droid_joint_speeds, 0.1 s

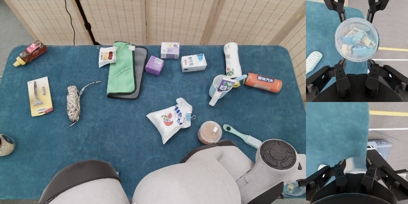R joints -9 10 -45 -141 13 125 -17, 229 -554 99, -16 34 -93, -98 2 17, 55. L joints -46 41 -26 -104 -9 159 -12, 230 -439 93, -16 -41 -90, -99 2 17, 55. Camera 233 -33 834, 37 0 -93, -1 -100 0

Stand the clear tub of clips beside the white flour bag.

[0.02, -0.09, -0.02, -0.02, -0.08, -0.04, 0.07, 0.35, 0.01, -0.04, -0.01, -0.02, -0.01, -0.03, -0.01, 0.36]
